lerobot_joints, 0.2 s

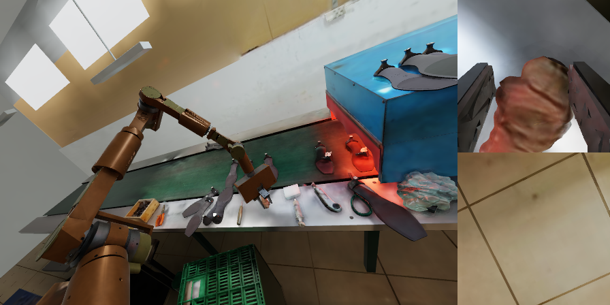R joints 116 -89 -69 -79 11 51 -7, 524 -415 -345, 34 2 -94, 0 -100 -1, 84. L joints 124 -43 -113 -104 -121 30 72, 637 368 70, -11 -20 -97, -91 41 2, 30. Base. Head 45 40. Camera 327 24 617, 52 71 -47, 59 -70 -40
{"right_j1.pos": 116.3, "right_j2.pos": -89.2, "right_j3.pos": -69.5, "right_j4.pos": -79.1, "right_j5.pos": 10.9, "right_j6.pos": 51.3, "right_j7.pos": -6.9, "right_grip.pos": 100, "left_j1.pos": 123.6, "left_j2.pos": -43.4, "left_j3.pos": -113.4, "left_j4.pos": -104.4, "left_j5.pos": -120.6, "left_j6.pos": 29.5, "left_j7.pos": 71.5, "left_grip.pos": 35, "forward.pos": 0.0, "left.pos": 0.0, "turn_left.pos": 0.0, "pan.pos": 45.1, "tilt.pos": 39.9}

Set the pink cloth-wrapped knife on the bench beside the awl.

{"right_j1.pos": 116.3, "right_j2.pos": -89.2, "right_j3.pos": -69.5, "right_j4.pos": -79.1, "right_j5.pos": 10.9, "right_j6.pos": 51.3, "right_j7.pos": -6.9, "right_grip.pos": 100, "left_j1.pos": 122.7, "left_j2.pos": -35.3, "left_j3.pos": -112.0, "left_j4.pos": -108.9, "left_j5.pos": -113.3, "left_j6.pos": 30.7, "left_j7.pos": 74.2, "left_grip.pos": 0, "forward.pos": 0.0, "left.pos": 0.0, "turn_left.pos": 0.2, "pan.pos": 45.0, "tilt.pos": 39.9}
